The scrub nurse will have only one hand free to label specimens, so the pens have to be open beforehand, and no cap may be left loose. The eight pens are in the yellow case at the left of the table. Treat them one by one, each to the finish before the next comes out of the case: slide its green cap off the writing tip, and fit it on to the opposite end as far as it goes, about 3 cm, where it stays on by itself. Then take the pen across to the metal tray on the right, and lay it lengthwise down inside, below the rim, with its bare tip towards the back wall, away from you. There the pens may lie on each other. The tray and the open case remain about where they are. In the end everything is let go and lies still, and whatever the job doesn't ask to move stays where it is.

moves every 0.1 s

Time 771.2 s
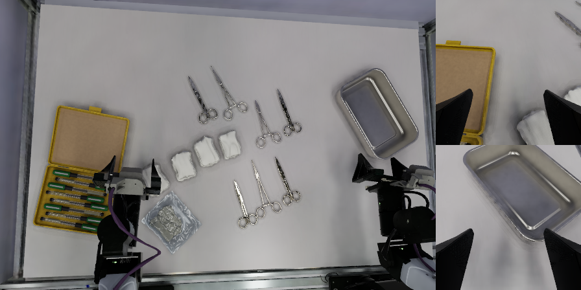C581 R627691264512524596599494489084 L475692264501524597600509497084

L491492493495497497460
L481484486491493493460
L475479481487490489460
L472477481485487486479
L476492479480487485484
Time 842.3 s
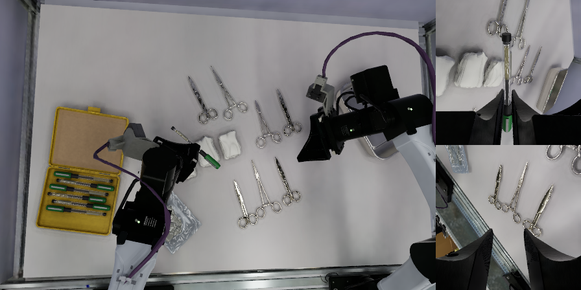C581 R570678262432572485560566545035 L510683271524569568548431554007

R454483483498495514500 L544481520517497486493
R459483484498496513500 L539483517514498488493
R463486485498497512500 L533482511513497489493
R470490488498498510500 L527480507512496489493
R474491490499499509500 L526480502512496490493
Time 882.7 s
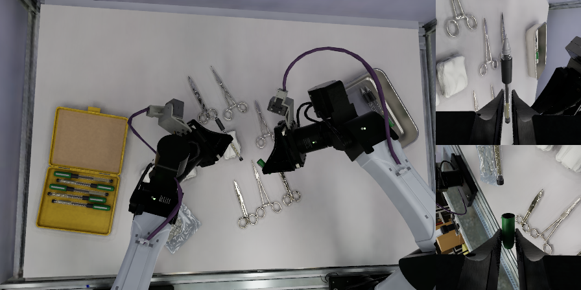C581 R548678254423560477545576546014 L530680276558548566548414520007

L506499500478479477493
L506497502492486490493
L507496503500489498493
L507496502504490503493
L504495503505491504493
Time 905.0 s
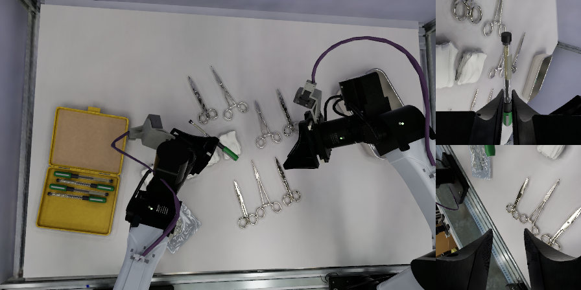C581 R559671258425564484550570551036 L522683275539561569540422547007

R475517490491499504500 L526482503512497491493
R476517490492498503500 L525484500510498492493
R479517491492498503500 L520485501509498492493
R482517491492499502500 L516485502508498493493
R485517491492499502500 L515487502508498494493
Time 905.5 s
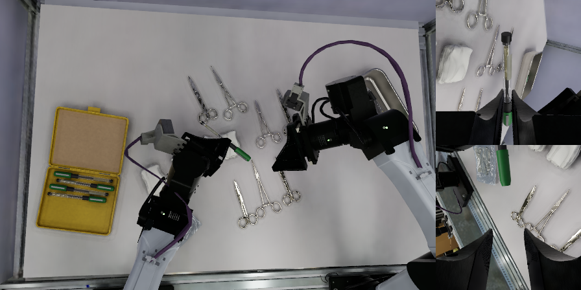C581 R553673257423562483547572551036 L528682274540556573536417543007

R485516491492499501500 L515487501507498494493
R485515491492499502500 L515488500507499494493
R485515491492498502500 L514488499507499494493
R488515491492498501500 L511488501506499495493
R490515491492498501500 L509488501506499495493
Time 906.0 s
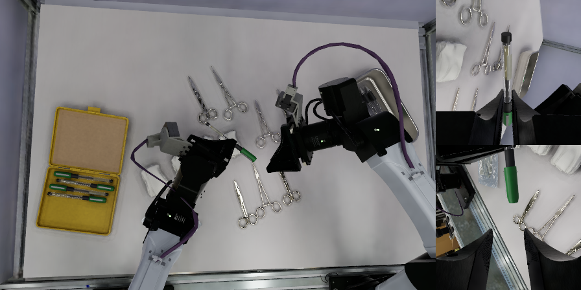C581 R550674256423561482546573550036 L532682274541553574533416542007

R492513491493499500500 L507487502506500496493
R493512492493499501500 L506487501506500496493
R493512491493499500500 L506488501505500497493
R494511491493498500500 L506489500505500497493
R494510492494498500500 L506490500504500497493
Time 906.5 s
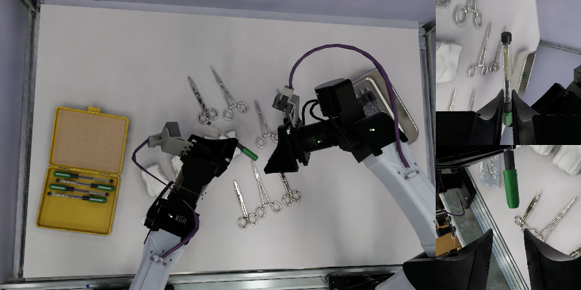C581 R549676255423560480546575549036 L533681274541551576532414540007

R497508494495499500500 L504491500503500497493
R500504496496500500500 L502493501
R501499498 L500495501
R501498500 L500496500
R502498500 L499498500
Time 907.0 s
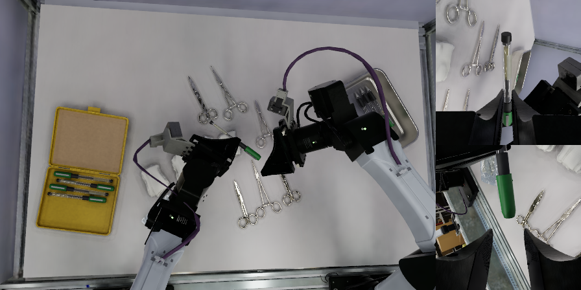C581 R548678254423559477545577546036 L533679275542548577530413538007

R502499500 L499498499
hold
R501499501
hold
hold
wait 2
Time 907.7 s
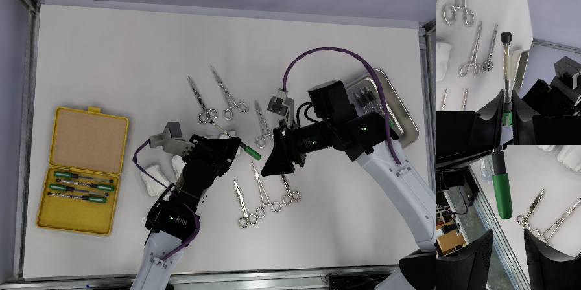C581 R548678254423559477545577546036 L533678275542547577530412537007

L500503500
L500503500
L500503500
L500503500
L500502500
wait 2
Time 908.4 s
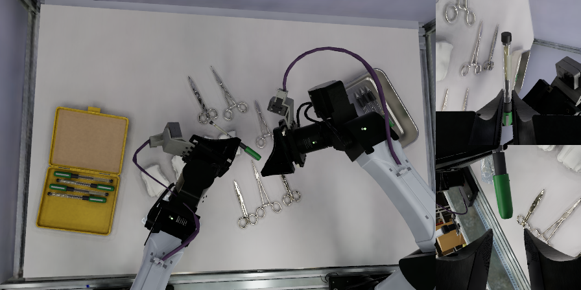C581 R548678254423559477545577546036 L533679274542548577530413538007

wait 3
L509501494500503500493
L517502487500506500493
R500499501501500500494 L525503481500508500493
R500499501501500500494 L529503477500510500493
R500499501501500500488 L520503483500507500493
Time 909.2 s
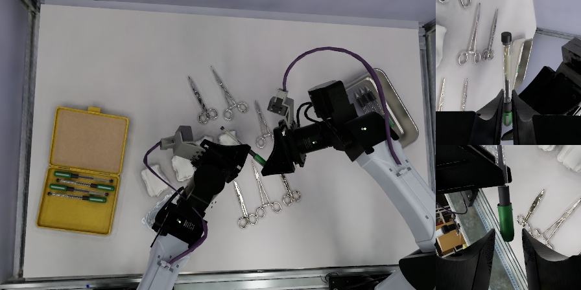C581 R548678254423559477545577546030 L540679270547548574533413536007

R500499500501500500492 L511503491500504500493
R500499500501500500494 L504503496
L502502498
L502502498
L502502498
R501500500500500500477 L502502498
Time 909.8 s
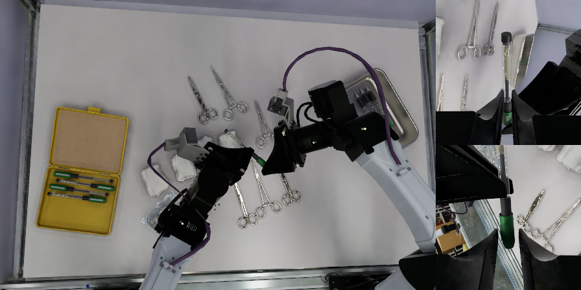C581 R548678254423559477545577546023 L541679269548548573533413536007

R501500500500500500477 L502502499
R501499500500500500486 L502500499
R500500500500500500486
R500500500501500500486
L494500506501497501493
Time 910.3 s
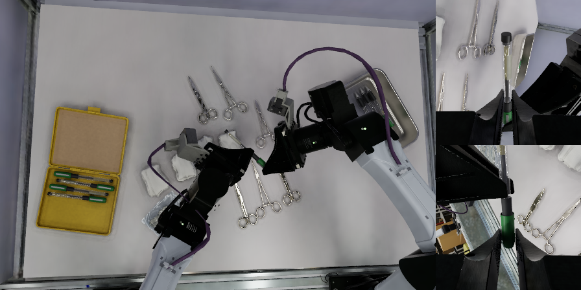C581 R548678254423559477545577545015 L541679268549548573533413536007

L486500513502494501493
L477500519501491501493
L471500522501490501493
L468500524501489501493
L468500522501490501493
L474500517500492500493
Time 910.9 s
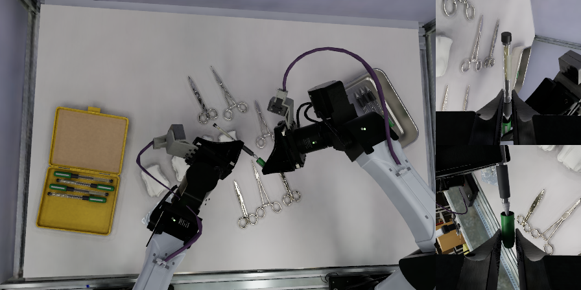C581 R548678254423559477545577546015 L535679273543548577530412537007

L478501514500494500493
L482501511500495500493
L487502507497504498493
L492502504495512495493
L494502503493520493493
